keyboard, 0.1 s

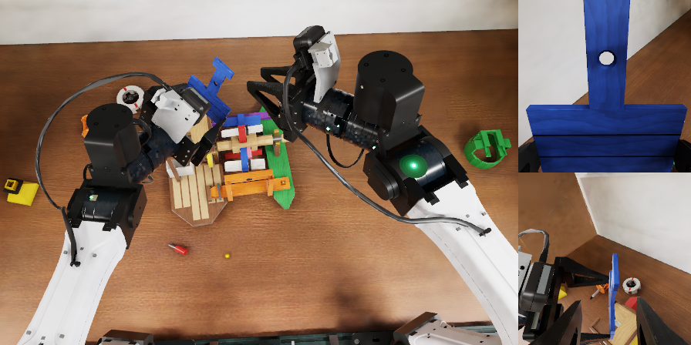R 5 507 340, -82 23 52, 57 25 78, 32. L -93 613 365, 56 29 78, 74 25 -62, 83. Camera 914, 0 93 37, 100 0 0

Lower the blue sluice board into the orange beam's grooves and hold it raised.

L> x41
